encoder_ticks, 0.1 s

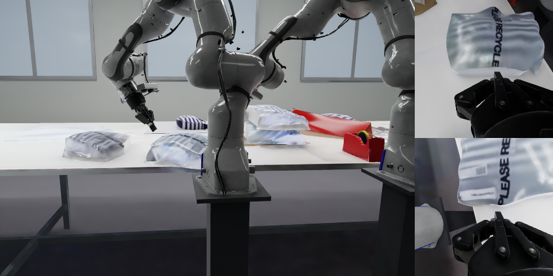R joints 24 25 36 -126 27 162 142, 297 254 109, -14 45 -88, 89 -33 -31, 0. L joints 26 29 13 -106 -23 101 -19, 433 546 110, -21 -54 -82, -93 37 0, 0. Camera -928 453 323, 98 -10 -19, -10 -99 0
2316,2336,2452,617,2353,3896,3667,0,2350,2374,2194,837,1791,3200,1827,0

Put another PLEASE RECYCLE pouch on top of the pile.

2320,2359,2448,620,2349,3915,3659,0,2351,2391,2191,835,1786,3216,1835,0
